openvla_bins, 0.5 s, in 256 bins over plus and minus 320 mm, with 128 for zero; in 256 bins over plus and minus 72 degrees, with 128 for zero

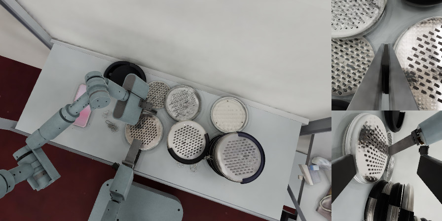R -105 135 833, 30 -83 48, 11 -47 -88, 88. L -52 4 892, 48 29 83, -31 94 -16, 0. Camera 914, 0 -19 -98

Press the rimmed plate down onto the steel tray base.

128 128 128 127 128 128 255 128 128 129 130 129 127 0
